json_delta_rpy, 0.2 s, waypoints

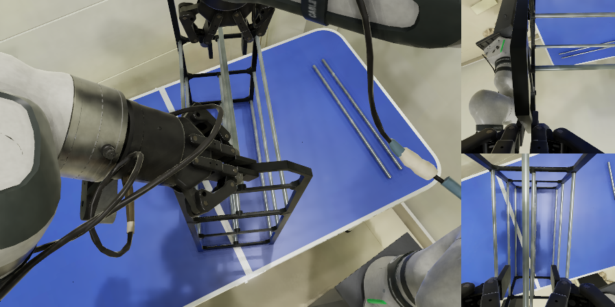R 497 -179 427, -2 1 -100, -45 -90 0, 53. L 278 -64 494, -34 -67 -66, 88 -47 1, 12. Camera 143 47 918, 35 -23 -91, -55 -84 0

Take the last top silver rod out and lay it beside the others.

{"right": {"position": {"x": 7.8, "y": 5.2, "z": -9.0}, "rotation": {"roll": 0.3, "pitch": -1.0, "yaw": -1.9}}, "left": {"position": {"x": -5.8, "y": 1.1, "z": -0.9}, "rotation": {"roll": 0.7, "pitch": 0.8, "yaw": -0.8}, "grip": 0.00}}
